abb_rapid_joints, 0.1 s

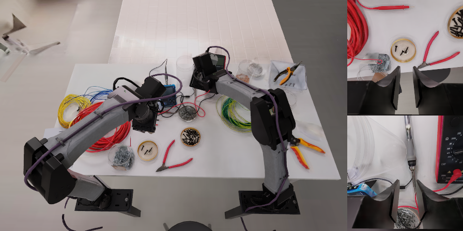R joints 29 124 96 -18 14 37, 500 -53 72, 70 12 -71, -11 -96 -27, 30. L joints -38 85 74 -64 -8 -28, 228 143 146, 29 -4 -96, -15 -99 0, 23. Camera -99 26 843, 49 3 -87, 2 -100 -2
T_ROB_R: MoveAbsJ [29.3,124.4,96.0,-18.0,13.9,36.6], vmax, fine, tool0;
T_ROB_R: g_MoveTo 30.2;
T_ROB_L: MoveAbsJ [-37.8,84.9,73.7,-63.6,-8.5,-28.0], vmax, fine, tool0;
T_ROB_L: g_MoveTo 23.0;

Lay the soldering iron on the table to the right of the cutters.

T_ROB_R: MoveAbsJ [29.0,129.7,97.6,-16.8,13.4,34.4], vmax, fine, tool0;
T_ROB_R: g_MoveTo 31.4;
T_ROB_L: g_MoveTo 22.8;
